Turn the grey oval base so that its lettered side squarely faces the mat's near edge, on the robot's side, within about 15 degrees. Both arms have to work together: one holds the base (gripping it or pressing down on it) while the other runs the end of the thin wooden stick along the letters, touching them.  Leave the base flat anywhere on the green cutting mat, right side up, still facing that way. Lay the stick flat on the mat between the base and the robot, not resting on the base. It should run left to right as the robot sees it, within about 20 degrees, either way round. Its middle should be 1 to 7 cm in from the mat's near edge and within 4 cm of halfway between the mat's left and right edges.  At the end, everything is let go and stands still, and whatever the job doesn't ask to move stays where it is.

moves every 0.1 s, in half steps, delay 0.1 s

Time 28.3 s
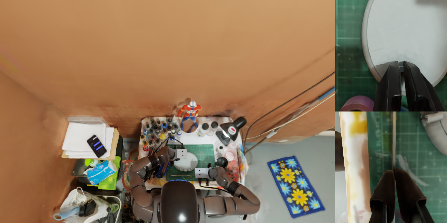C565 R544777277462592500502501600003e586715243 L521775302545589495500494400006e461722278

R525514508499508492498 L503498506
R523514508499508492498 L503498506
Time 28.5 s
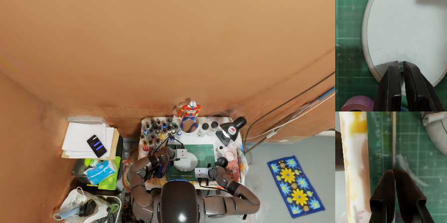C565 R544777277462592500502501600003e586715243 L521775302545589495500494400006e461722278

R523514508499508492498 L503498506
R523514508499508492498 L505498506
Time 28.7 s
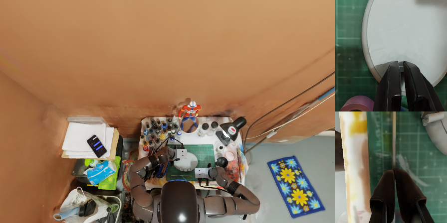C565 R544777277462592500502501600003e586715243 L521775302545589495500494400006e461722278

R523514508499508492498 L505498506
R523514508499508492498 L503498506
